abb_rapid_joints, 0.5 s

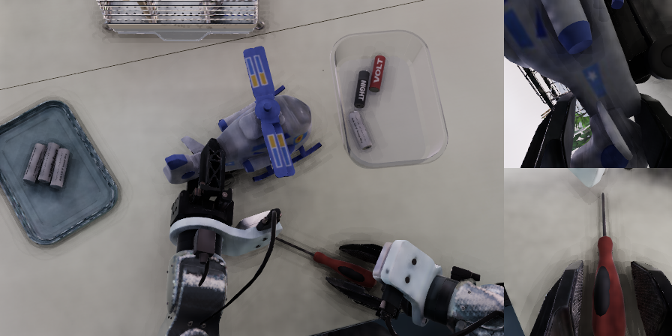R joints 24 -35 15 -23 12 5 33, 184 -79 9, 56 72 -42, 79 -62 -2, 36. L joints -12 22 -43 -6 93 26 -22, 336 46 48, 94 -25 -25, -13 41 -90, 40. Camera 87 50 700, 33 -7 -94, -22 -98 0
T_ROB_R: MoveAbsJ [24.3,-35.4,14.9,-22.7,12.4,5.4,33.0], vmax, fine, tool0;
T_ROB_R: g_MoveTo 35.6;
T_ROB_L: MoveAbsJ [-11.7,21.6,-43.3,-6.4,92.9,25.9,-21.6], vmax, fine, tool0;
T_ROB_L: g_MoveTo 40.2;

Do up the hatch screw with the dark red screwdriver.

T_ROB_R: MoveAbsJ [35.4,-44.8,-0.6,-39.6,24.2,12.3,36.2], vmax, fine, tool0;
T_ROB_R: g_MoveTo 36.2;
T_ROB_L: MoveAbsJ [-11.6,21.8,-43.4,-6.2,92.6,26.1,-21.1], vmax, fine, tool0;
T_ROB_L: g_MoveTo 64.1;
